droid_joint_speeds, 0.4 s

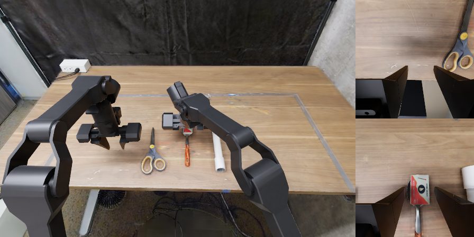R joints 29 144 127 -47 15 26, 537 -4 41, 50 -2 -87, -1 -100 2, 50. L joints -2 121 105 -77 0 -3, 397 240 92, -3 0 -100, 3 -100 0, 45. Camera 23 19 632, 68 2 -73, 2 -100 -2

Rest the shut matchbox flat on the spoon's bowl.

[0.02, -0.03, 0.09, -0.13, 0.03, 0.00, 0.33, 0.00, 0.00, 0.00, 0.00, 0.00, 0.00, 0.47]
